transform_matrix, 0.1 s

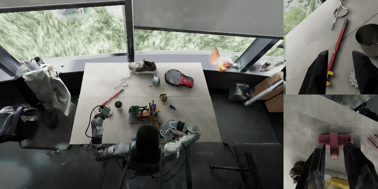R 153 -135 38, -9 -5 -99, -48 88 0, 24. L 303 300 154, 89 -14 -43, -35 -81 -47, 31. Camera -92 37 1154, 46 1 -89, 7 -100 2
right matrix: -0.873 -0.480 -0.087 0.153 -0.477 0.877 -0.049 -0.135 0.100 -0.001 -0.995 0.038; gripper: 0.024
left matrix: 0.279 -0.355 0.893 0.303 -0.576 -0.805 -0.140 0.300 0.769 -0.475 -0.429 0.154; gripper: 0.031

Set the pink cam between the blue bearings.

right matrix: -0.873 -0.480 -0.088 0.152 -0.477 0.877 -0.049 -0.135 0.101 -0.001 -0.995 0.038; gripper: 0.000
left matrix: 0.279 -0.354 0.893 0.303 -0.574 -0.807 -0.141 0.300 0.770 -0.473 -0.428 0.154
